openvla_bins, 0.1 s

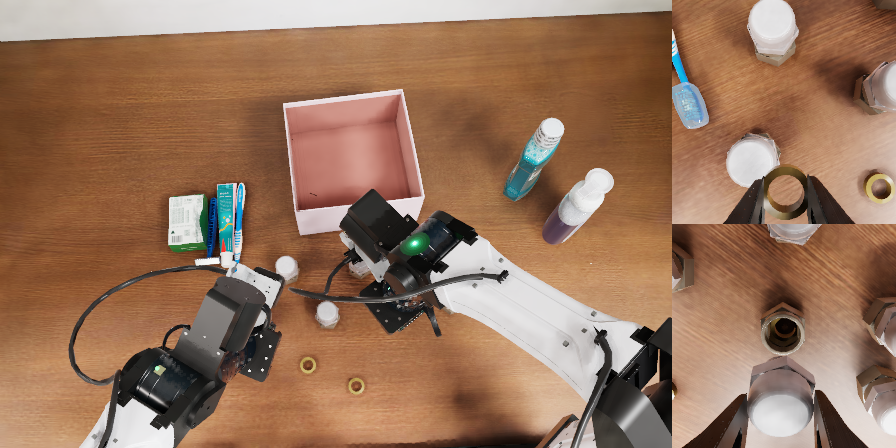R 86 108 826, 0 35 94, 79 -58 22, 31. L -107 137 818, 20 -11 97, 93 34 -16, 20. Camera 894, -2 -37 -93

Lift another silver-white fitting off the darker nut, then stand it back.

128 128 130 126 129 128 50 128 128 128 128 128 128 24
